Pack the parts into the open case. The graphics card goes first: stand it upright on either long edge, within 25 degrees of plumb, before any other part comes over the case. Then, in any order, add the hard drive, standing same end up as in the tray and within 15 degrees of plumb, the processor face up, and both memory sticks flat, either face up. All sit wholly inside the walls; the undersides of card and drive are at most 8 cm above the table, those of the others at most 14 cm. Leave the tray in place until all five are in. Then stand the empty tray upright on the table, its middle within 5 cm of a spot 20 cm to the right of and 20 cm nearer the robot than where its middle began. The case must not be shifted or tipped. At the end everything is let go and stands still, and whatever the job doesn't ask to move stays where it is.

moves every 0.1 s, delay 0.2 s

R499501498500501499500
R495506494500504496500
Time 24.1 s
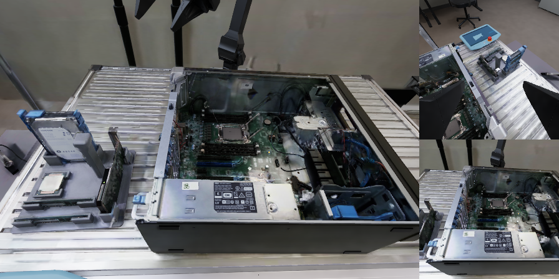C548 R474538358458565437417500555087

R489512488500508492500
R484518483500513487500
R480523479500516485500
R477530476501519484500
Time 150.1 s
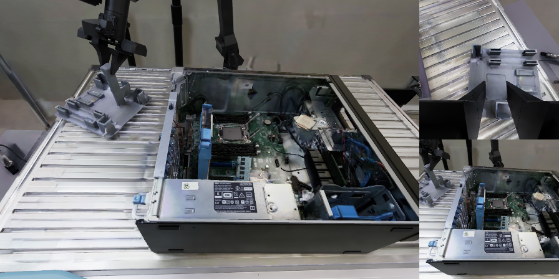C548 R431583384478584451409500540023

R500504500
R500504500
R500505500
R500505500
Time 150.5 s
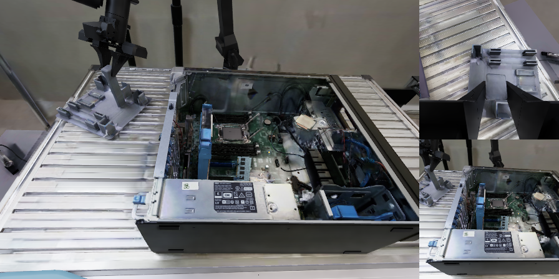C548 R431584384478584451409500540023

R501506500
R501504500
R501503500
R501502501
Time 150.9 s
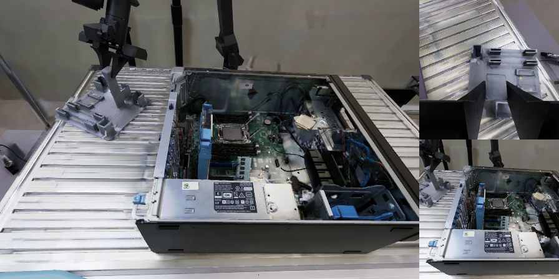C548 R431585384477584450409499540023

R501503501
hold
R501502500
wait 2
R500501501500500500534
R500501500500500500534
R500500500500500500531
R500499499499500500510
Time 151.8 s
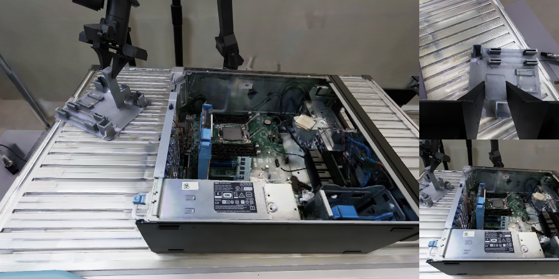C548 R431586384478584450409499540035

R499498500
hold
hold
hold
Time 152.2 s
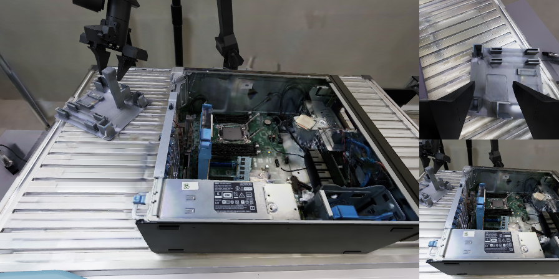C548 R431586384478584450409500540056

R501488502
R502477505
R503466505
R503461504
R503456502
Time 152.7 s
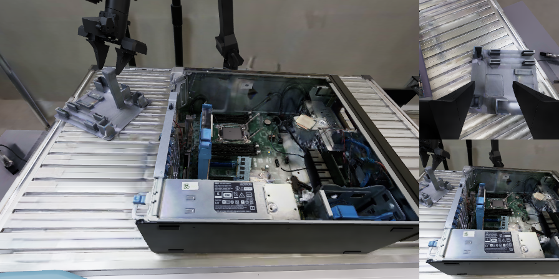C548 R431581385478584450409500541056

R503454501
R501471500
R500490500
hold
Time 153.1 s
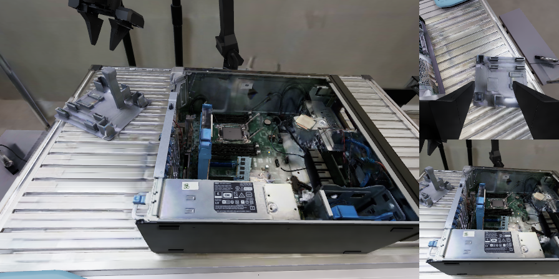C548 R432563386477583450409500541056

hold
hold
hold
hold
